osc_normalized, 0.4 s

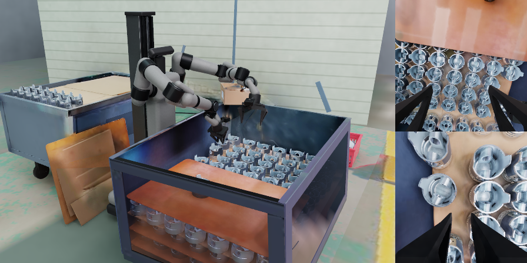R 301 127 141, 0 38 -93, 100 -1 0, 30. L 539 2 334, 6 -32 -95, -98 -18 0, 89. Camera 1200 -1469 866, -52 78 -34, 83 55 0

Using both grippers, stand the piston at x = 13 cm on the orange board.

[-0.063, 0.223, -0.157, 0.003, 0.002, 0.005, 0.31, 0.000, 0.000, 0.000, 0.000, 0.000, 0.000, -1.00]
